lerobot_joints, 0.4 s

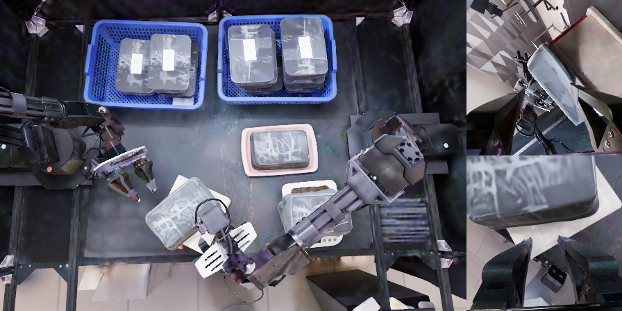R joints 37 33 -25 -35 73 105, -241 43 135, 32 45 -83, 54 -81 -23, 31. L joints 19 -7 67 -92 72 -87, -133 200 148, -86 -46 -24, 44 -41 -80, 59. Camera -208 -14 952, 20 -1 -98, -3 -100 1
{"right_j1.pos": 36.8, "right_j2.pos": 33.1, "right_j3.pos": -25.0, "right_j4.pos": -34.6, "right_j5.pos": 72.8, "right_j6.pos": 105.4, "right_grip.pos": 51, "left_j1.pos": 18.5, "left_j2.pos": -7.5, "left_j3.pos": 67.1, "left_j4.pos": -92.0, "left_j5.pos": 72.5, "left_j6.pos": -87.0, "left_grip.pos": 98}

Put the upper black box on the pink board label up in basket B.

{"right_j1.pos": 37.2, "right_j2.pos": 31.8, "right_j3.pos": -25.0, "right_j4.pos": -35.1, "right_j5.pos": 73.0, "right_j6.pos": 105.6, "right_grip.pos": 49, "left_j1.pos": 20.7, "left_j2.pos": 11.6, "left_j3.pos": 70.4, "left_j4.pos": -102.1, "left_j5.pos": 86.7, "left_j6.pos": -93.5, "left_grip.pos": 100}
